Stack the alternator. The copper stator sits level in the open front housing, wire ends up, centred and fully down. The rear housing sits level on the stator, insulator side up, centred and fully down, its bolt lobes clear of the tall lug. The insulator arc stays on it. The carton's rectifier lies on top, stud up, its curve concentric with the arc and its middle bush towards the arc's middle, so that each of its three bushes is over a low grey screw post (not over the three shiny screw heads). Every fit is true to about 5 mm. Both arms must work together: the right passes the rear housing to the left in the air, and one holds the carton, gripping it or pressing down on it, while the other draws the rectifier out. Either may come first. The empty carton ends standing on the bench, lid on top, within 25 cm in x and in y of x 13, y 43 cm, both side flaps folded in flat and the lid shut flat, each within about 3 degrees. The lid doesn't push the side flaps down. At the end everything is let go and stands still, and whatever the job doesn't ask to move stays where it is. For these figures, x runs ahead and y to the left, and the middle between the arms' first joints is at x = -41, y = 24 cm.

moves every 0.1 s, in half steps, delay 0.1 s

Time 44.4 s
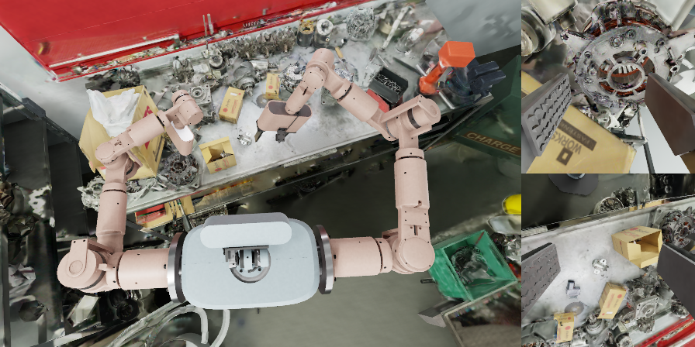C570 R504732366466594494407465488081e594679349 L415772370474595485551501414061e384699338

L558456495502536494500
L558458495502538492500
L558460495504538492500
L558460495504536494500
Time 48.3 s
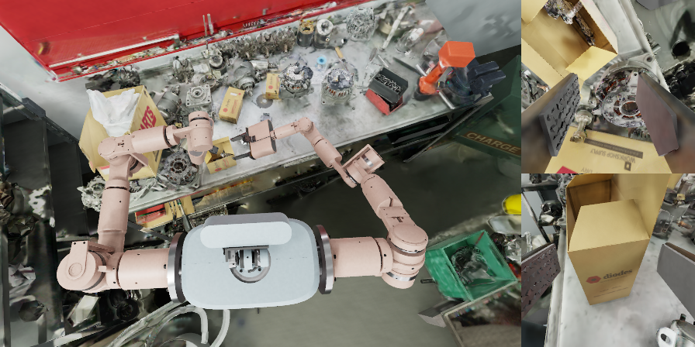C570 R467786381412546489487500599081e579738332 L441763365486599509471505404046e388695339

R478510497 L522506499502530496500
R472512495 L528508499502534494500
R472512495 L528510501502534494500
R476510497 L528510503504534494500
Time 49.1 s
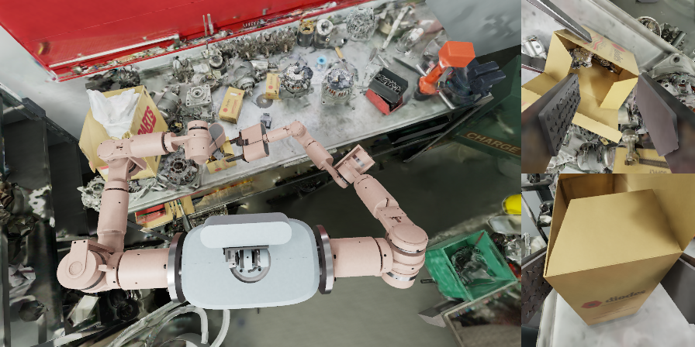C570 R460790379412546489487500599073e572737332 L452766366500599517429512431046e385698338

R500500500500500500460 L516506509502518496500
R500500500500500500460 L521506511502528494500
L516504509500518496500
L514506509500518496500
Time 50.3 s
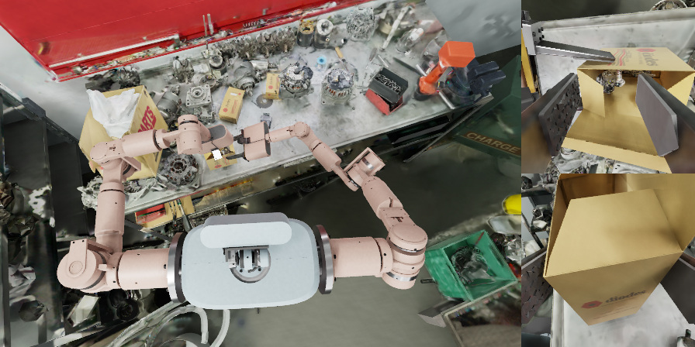C570 R464781379411546501501498600073e587743329 L461764370520597514404523483046e379699337

R543478488510536499490 L510472501502532494500
R541476490510536499490 L512472501502532494500
R541472490510534501490 L512472503502532494500
R541470490512534499490 L512474503502534494500
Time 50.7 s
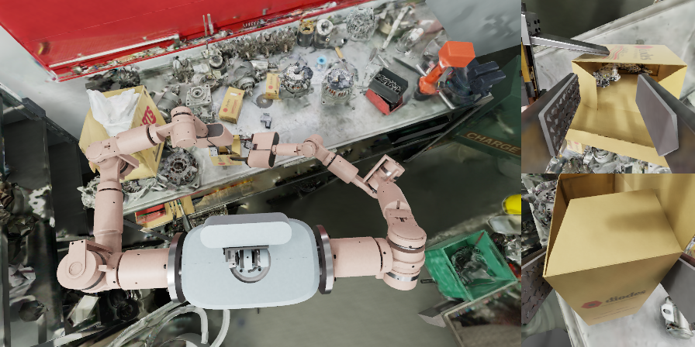C570 R472776376415546526528496596073e603748322 L463758370527596510404526508046e378697337

R539470490512536499490 L510474501502534492500
R537470490512536499490 L512472501502532492500
R522484495508520498490 L506482500500518496500
R506496496 L502494502
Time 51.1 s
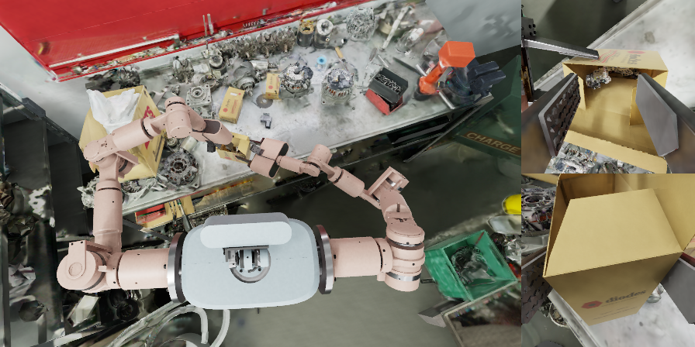C570 R479772374424545547548490587073e607753315 L465753370533594505409531528046e377696337

hold
hold
hold
hold
L502506500500500500475
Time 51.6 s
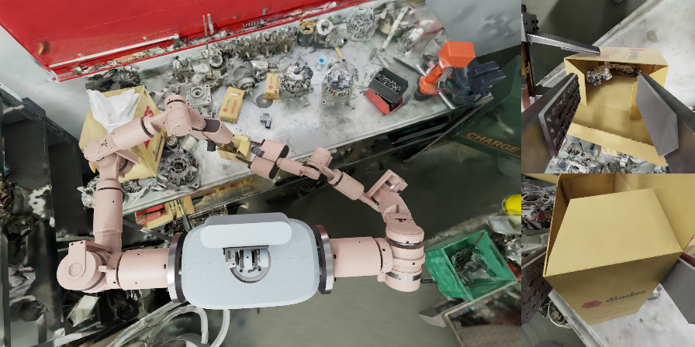C570 R479772374424545548549490587073e607755314 L465753370533594505409531528046e378696337

L504512502500498500475
L508518504500498498489
L512524505
L512526505
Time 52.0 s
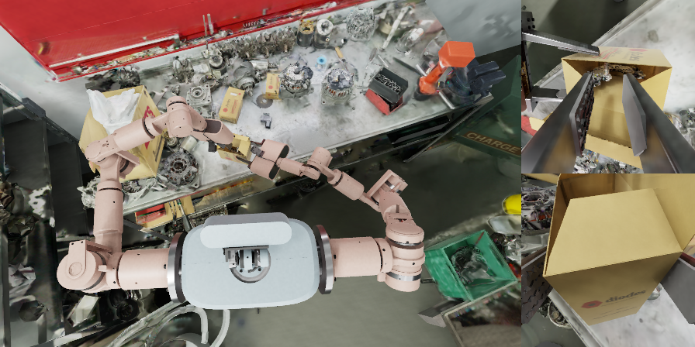C570 R479772374424545548549490587073e607755314 L466756371534594505409531527022e378698337

L514526505500500498500
L512526503
L510526502
L510526502
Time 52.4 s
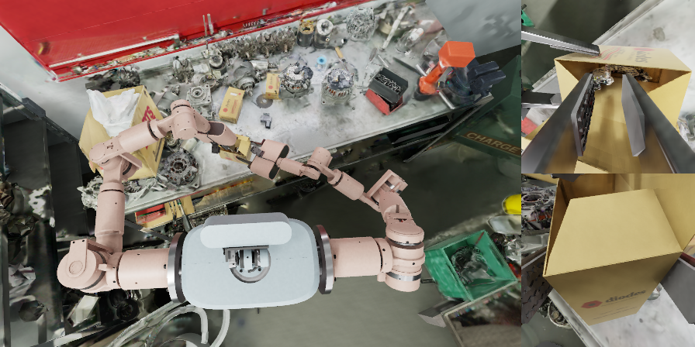C570 R479772374424545548549490587073e607755314 L469761371535594505409532528022e379701337

L512528501
L512528501
L510526501
L510526501
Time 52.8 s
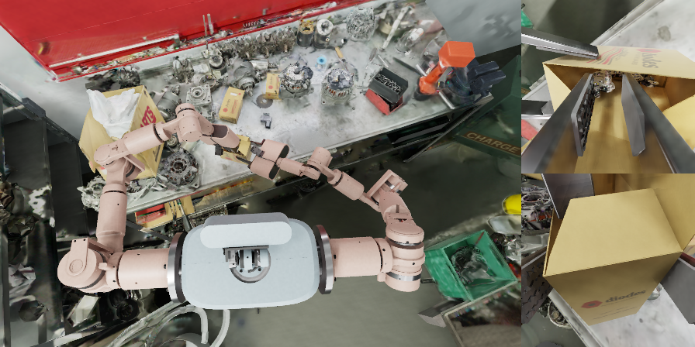C570 R479772374424545548549490587073e607755314 L471767372535594505409532527022e381704337

L510528501
L510528501
L510528501
L510526499
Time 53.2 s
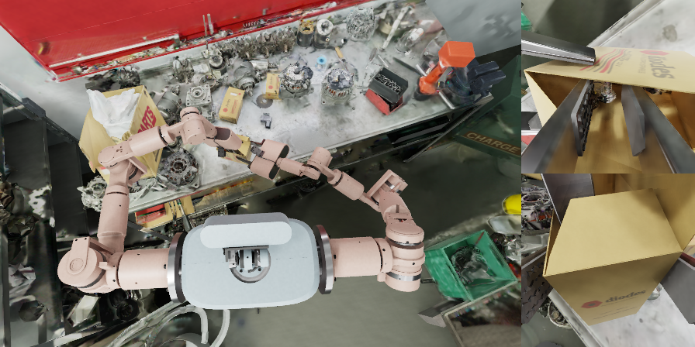C570 R479772374424545548549490587073e607755314 L473772372535594505409532527022e383707336

L510526499
L508522500
L506518500
L504510500500500498479
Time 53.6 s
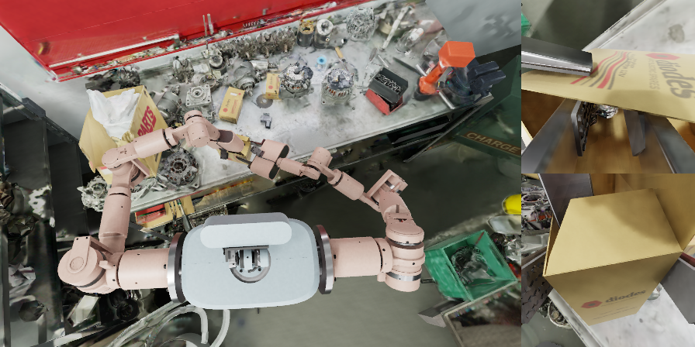C570 R479772374424545548549490587073e607755314 L474776372535594505409532527022e384709336

L502504500500500498478
L500500500500500500494
L500500500500500500494
L500500500500500500494
L500488498
L498476498
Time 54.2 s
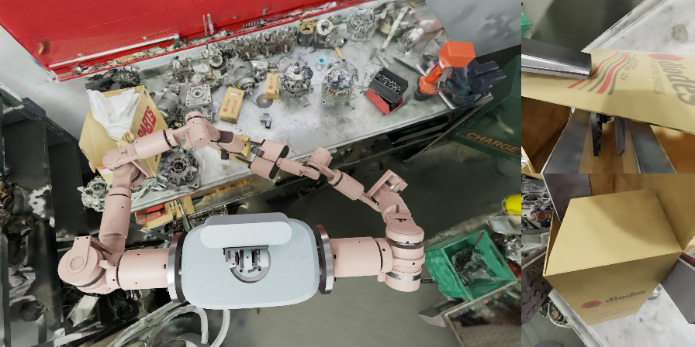C570 R479772374424545548549490587073e607755314 L475777372535593505410533527007e384709336

L498462498
L498452496
L498446494
L498444494
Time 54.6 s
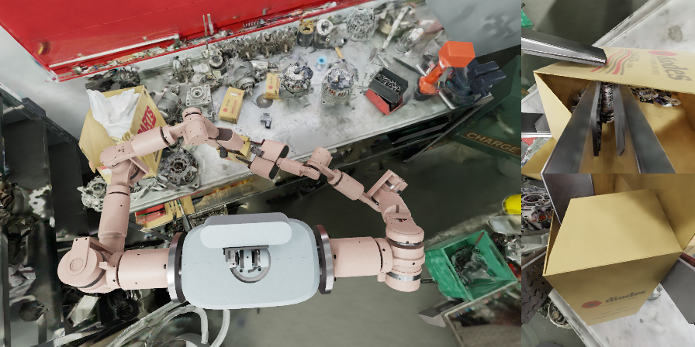C570 R479772374424545547548490587073e607755314 L474768371535594505409533527007e384704337

L497444490
L495442484
L495440484
L495438484
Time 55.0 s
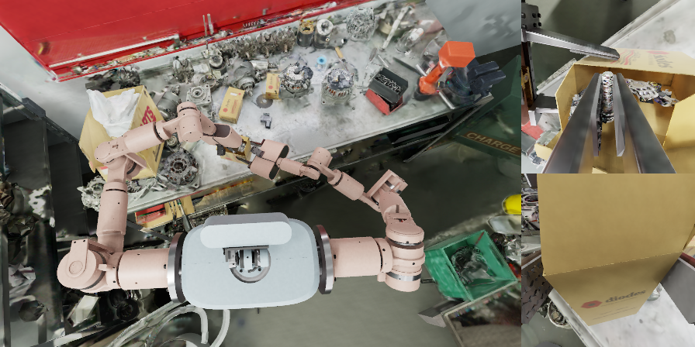C570 R479771374424544547548490587073e607755314 L473757368535594505409532527007e382698338

L495436486
L495434488
L497430490
L497426490
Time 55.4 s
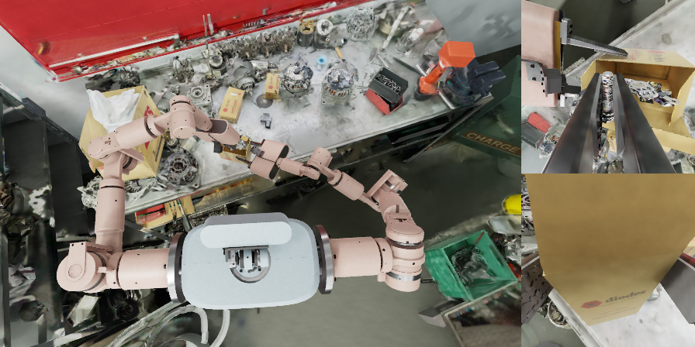C570 R479771374424544547548490587073e607755314 L472743365535593505410533527007e382690339

L497420488
L497416488
L498450494
L500482500
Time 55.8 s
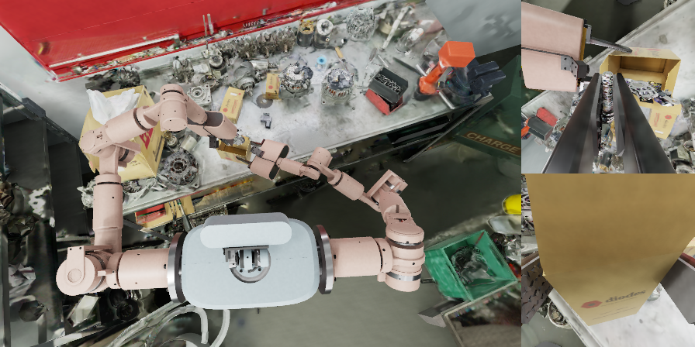C570 R479771374424544547548490587073e607755314 L471729363536593505410533528007e382682339

hold
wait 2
R500506502498500502490 L496500506500492498494
R500512504 L491500512500482498494
R502520506496500500490 L485502517502474496494
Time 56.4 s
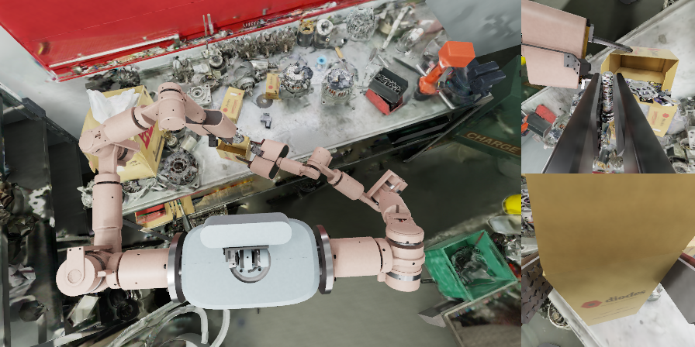C570 R479772375424544548549491587073e607755314 L470729364535593507408533521007e381681338

R502524508496500500490 L483502521502468496494
R502516506 L485502517500478498494
R502516504496500502490 L487502517500480496494
R502522506 L485502521500470494494
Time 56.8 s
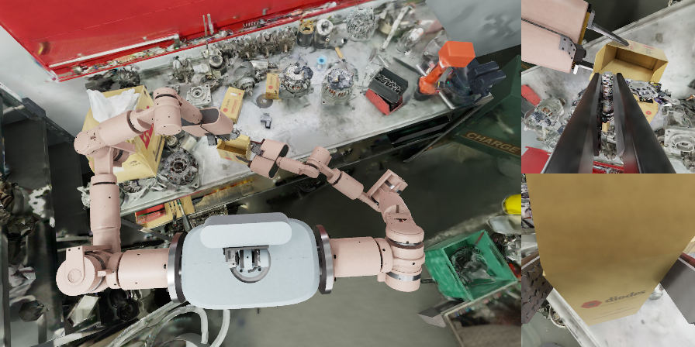C570 R479775376423544546549493587073e607755314 L468729368536592514407536503007e377682338

R502518506 L485502515500478496494
R502518504496500500490e508490508 L485504515500480496494
R502522506e507488510 L485504521500472494494
R504516506498500500490 L487504517502478496494
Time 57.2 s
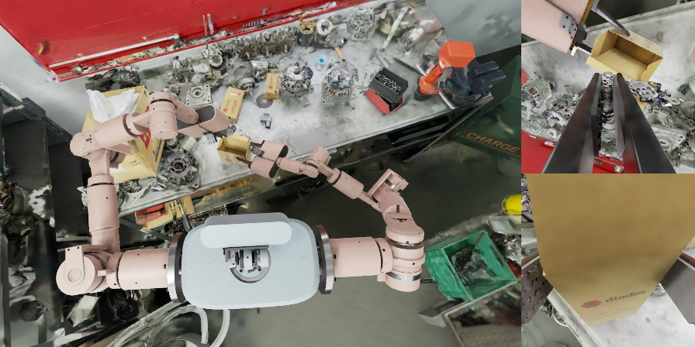C570 R479780377423546545549496587073e608754314 L465730372536591521409539485007e374684337

R502514506496502502490 L487506515502478496494
R502520506 L485506519500472494494
R502518506 L487506517500480496494
R502518504496500502490 L487506517502480494494
